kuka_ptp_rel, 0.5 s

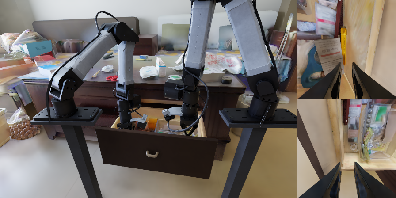R joints 64 118 31 -3 0 -18, 93 -118 394, 0 -1 -100, 99 -14 0, 32. L joints -34 150 51 -6 21 61, 138 144 302, -41 -15 -90, -91 8 40, 27. Camera -408 1 801, 89 7 -45, 6 -100 -3

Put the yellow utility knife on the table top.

R: GRIP(33.4)
L: PTP_REL {A1 -0.60, A2 -0.07, A3 0.22, A4 0.21, A5 0.30, A6 -0.72}
L: GRIP(27.2)
